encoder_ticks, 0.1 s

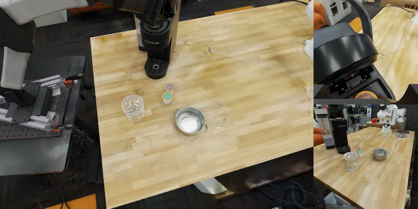R joints 12 132 138 -41 -25 -16, 575 183 288, 64 57 -52, 67 -75 0, 46. Camera 542 -358 664, 3 45 -89, 100 -7 -1
2183,3551,3614,1584,1761,1861,46

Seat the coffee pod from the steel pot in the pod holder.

2183,3551,3614,1584,1761,1861,74
